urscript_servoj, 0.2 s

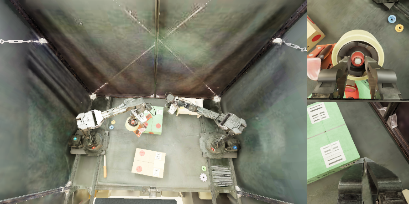R joints -44 4 30 47 18 -58, 296 -92 122, 31 63 -71, 90 -44 -1, 0. L joints 25 14 -10 -7 109 -16, 120 153 216, -26 31 -91, 76 64 0, 24. Camera -175 8 1137, 44 0 -90, 2 -100 1
servoj([-0.7741, 0.0745, 0.5149, 0.8238, 0.3089, -1.0064]) # right
rq_move(255) # right
servoj([0.4349, 0.2375, -0.1731, -0.1226, 1.8963, -0.2873]) # left
rq_move(145) # left

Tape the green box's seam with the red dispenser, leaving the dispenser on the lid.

servoj([0.3798, 0.2290, -0.2325, -0.0285, 1.9194, -0.1458]) # left
rq_move(255) # left
